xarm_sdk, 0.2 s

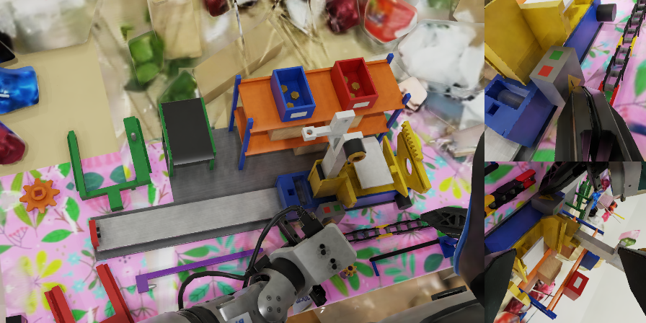R 161 -147 119, 50 75 -44, -9 55 83, 80. L 207 -51 28, 49 -79 -38, -87 -39 -30, 0. Camera 20 194 715, 40 -21 -89, -28 -95 10
right.set_servo_cartesian([161.0, -147.4, 119.2, 117.6, 19.8, 156.1])
right.set_gripper_position(831)
left.set_servo_cartesian([206.9, -50.8, 28.2, -141.4, -61.3, -100.7])
left.set_gripper_position(0)

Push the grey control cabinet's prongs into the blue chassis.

right.set_servo_cartesian([161.1, -147.3, 119.1, 117.6, 19.9, 156.1])
right.set_gripper_position(837)
left.set_servo_cartesian([213.8, -49.9, 30.3, -140.3, -61.3, -101.0])
